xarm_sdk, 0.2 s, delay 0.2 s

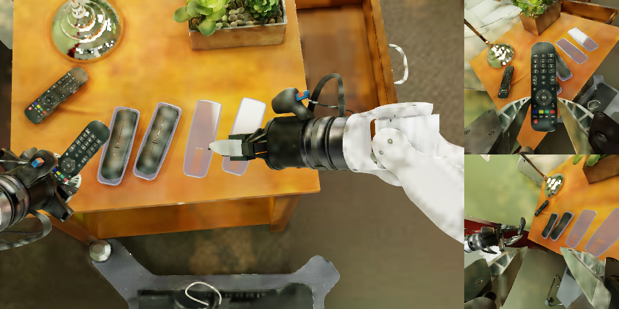R 416 -5 208, 18 80 -57, 31 -59 -74, 64. L 405 276 142, 50 -28 -82, -68 -71 -17, 42. Camera 142 -6 1099, 29 -1 -96, -2 -100 0
right.set_servo_cartesian([415.9, -5.3, 208.4, -127.4, -20.7, 2.7])
right.set_gripper_position(504)
left.set_servo_cartesian([404.8, 276.4, 141.8, -168.5, -33.4, -50.0])
left.set_gripper_position(331)

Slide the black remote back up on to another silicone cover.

right.set_servo_cartesian([357.3, -6.6, 247.7, -105.4, -2.9, -7.0])
right.set_gripper_position(510)
left.set_servo_cartesian([381.7, 214.4, 197.3, -149.8, -39.8, -87.9])
left.set_gripper_position(0)
